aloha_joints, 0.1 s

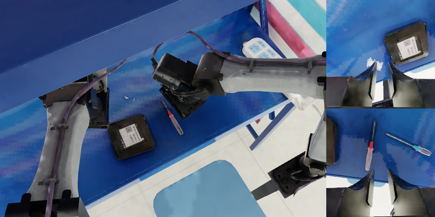R joints 41 105 78 -45 10 26, 295 -74 69, 34 6 -94, 23 -97 2, 28. L joints -23 105 86 -52 2 6, 352 156 107, 29 -16 -94, -49 -87 0, 23. Camera 14 144 841, 37 -20 -91, -47 -88 0
[-0.408, 1.825, 1.498, -0.908, 0.037, 0.104, 0.26, 0.716, 1.834, 1.354, -0.783, 0.181, 0.455, 0.32]

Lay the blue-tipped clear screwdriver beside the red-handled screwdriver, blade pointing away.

[-0.408, 1.825, 1.498, -0.908, 0.037, 0.104, 0.27, 0.638, 1.769, 1.279, -0.721, 0.044, 0.104, 0.34]
